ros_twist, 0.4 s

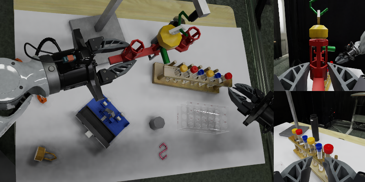R 342 -441 135, 74 57 -36, 58 -81 -8, 24. L 381 -47 300, 26 -96 0, -96 -26 0, 29. Camera 149 203 924, 22 -38 -90, -10 -93 37

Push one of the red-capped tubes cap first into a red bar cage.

right_twist: {linear: {x: 0.004, y: -0.019, z: -0.014}, angular: {x: -0.03, y: -0.08, z: -0.01}}
right_gripper: {position: 0.024}
left_twist: {linear: {x: 0.000, y: 0.000, z: 0.000}, angular: {x: 0.00, y: 0.00, z: 0.00}}
left_gripper: {position: 0.001}
